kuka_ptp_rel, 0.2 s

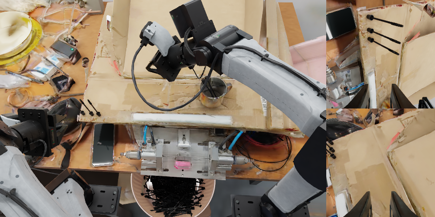R joints 39 97 88 -36 -22 -19, 322 77 293, 27 71 -65, 93 -37 -2, 21. L joints 50 38 59 -88 36 -47, 142 282 287, 66 -14 -74, 75 3 66, 23. Camera -81 -4 778, 48 7 -87, 7 -100 -4

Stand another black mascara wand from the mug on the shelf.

R: PTP_REL {A1 -2.13, A2 -2.71, A3 -2.03, A4 -1.02, A5 0.82, A6 0.85}
R: GRIP(20.6)
L: GRIP(22.9)
